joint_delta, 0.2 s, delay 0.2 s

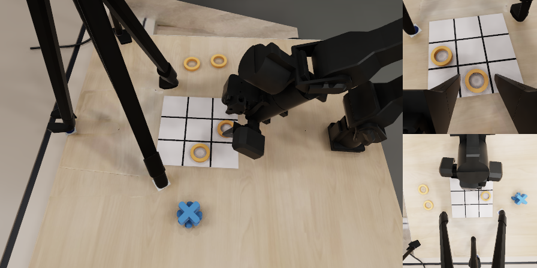R joints 1 63 20 -13 3 5, 256 -7 37, 57 -5 -82, -9 -100 -1, 52. Camera 295 285 544, 3 -46 -89, -100 -7 0

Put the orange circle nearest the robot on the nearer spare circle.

R503531478553503502501
